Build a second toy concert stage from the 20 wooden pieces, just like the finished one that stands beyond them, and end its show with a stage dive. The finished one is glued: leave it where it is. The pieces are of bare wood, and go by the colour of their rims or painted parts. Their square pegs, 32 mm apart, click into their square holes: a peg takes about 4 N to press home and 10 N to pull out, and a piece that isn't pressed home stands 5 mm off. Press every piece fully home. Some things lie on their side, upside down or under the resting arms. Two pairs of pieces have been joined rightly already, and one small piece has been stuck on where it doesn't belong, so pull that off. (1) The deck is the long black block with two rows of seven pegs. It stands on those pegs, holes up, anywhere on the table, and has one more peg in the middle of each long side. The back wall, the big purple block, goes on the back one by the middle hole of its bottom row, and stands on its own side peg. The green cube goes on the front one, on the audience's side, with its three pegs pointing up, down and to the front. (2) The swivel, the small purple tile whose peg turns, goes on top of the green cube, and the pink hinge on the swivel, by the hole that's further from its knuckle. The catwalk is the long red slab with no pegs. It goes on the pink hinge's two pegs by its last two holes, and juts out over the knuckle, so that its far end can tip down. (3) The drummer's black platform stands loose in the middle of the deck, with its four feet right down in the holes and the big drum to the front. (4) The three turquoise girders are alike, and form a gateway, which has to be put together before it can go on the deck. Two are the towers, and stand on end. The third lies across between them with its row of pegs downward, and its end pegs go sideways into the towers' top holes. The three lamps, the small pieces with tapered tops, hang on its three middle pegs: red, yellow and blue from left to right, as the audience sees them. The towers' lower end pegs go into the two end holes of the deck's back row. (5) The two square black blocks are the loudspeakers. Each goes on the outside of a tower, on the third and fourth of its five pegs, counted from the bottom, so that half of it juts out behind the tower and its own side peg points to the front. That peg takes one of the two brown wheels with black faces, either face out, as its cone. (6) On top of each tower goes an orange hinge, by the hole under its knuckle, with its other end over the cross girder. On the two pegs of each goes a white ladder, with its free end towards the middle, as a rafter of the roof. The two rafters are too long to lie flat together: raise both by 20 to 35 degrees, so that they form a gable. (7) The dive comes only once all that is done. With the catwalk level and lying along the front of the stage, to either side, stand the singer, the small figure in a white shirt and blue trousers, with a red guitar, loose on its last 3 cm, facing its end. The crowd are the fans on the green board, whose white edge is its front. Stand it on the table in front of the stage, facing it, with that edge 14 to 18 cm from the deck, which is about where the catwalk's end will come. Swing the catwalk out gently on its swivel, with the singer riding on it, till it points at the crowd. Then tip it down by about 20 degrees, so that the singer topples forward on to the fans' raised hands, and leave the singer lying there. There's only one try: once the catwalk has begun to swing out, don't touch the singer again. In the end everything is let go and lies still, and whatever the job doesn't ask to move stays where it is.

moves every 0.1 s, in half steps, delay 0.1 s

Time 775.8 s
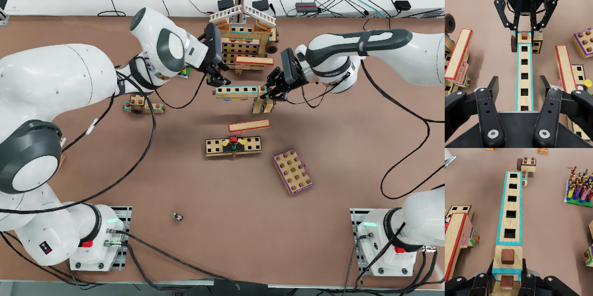C571 R530726385425566494492500600032e638610317 L492699386565576505509499400056e400597290

R522506502 L326500491502508496500
R522506502 L330498495504508496500
R522506502 L334494497504508496500
R522506502 L334490499506508494500
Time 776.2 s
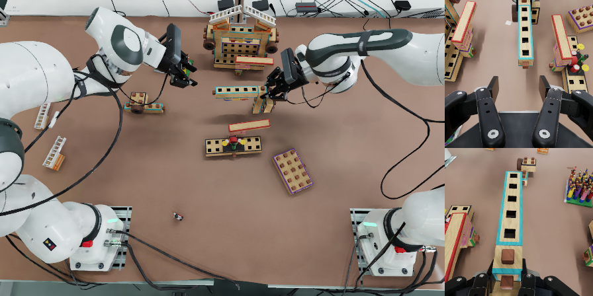C571 R530726385425566494492500600032e638610317 L467700385565576502506498400056e390593285

R522506502 L336488499506506494500
R522506502 L336488501506506494500
R522506502 L336488503506506494500
R522506502 L338486507506506494500
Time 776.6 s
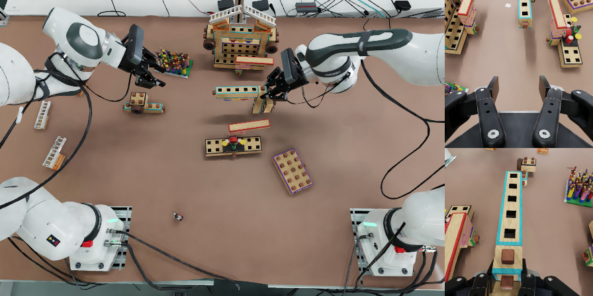C571 R530726385425566494492500600032e638610317 L437700385567574500504497400056e380592281

R522506502 L338488509508506494500
R522506502 L338498511508506494500
R522506502 L340506515508508494500
R522506502 L358544517508508496500
